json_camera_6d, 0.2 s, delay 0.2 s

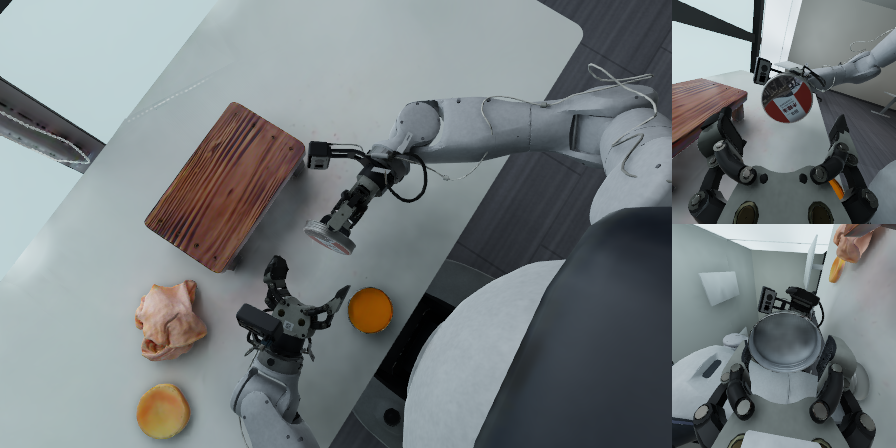R -13 17 737, -63 74 -22, -11 19 98, 94. L -37 74 725, 33 -94 -3, 88 33 -33, 121. Camera 917, 0 -15 -99
{"right": {"position": [-0.013, 0.017, 0.737], "rotation": [-0.767, -0.640, 0.042, -0.107, 0.192, 0.975], "gripper": 0.094}, "left": {"position": [-0.037, 0.074, 0.725], "rotation": [-0.324, -0.085, -0.942, 0.885, 0.325, -0.334], "gripper": 0.121}}

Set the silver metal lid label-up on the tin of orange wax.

{"right": {"position": [-0.023, 0.029, 0.738], "rotation": [-0.782, -0.575, 0.242, -0.003, 0.391, 0.921], "gripper": 0.078}, "left": {"position": [-0.029, 0.043, 0.728], "rotation": [-0.221, -0.041, -0.974, 0.891, 0.398, -0.219], "gripper": 0.121}}
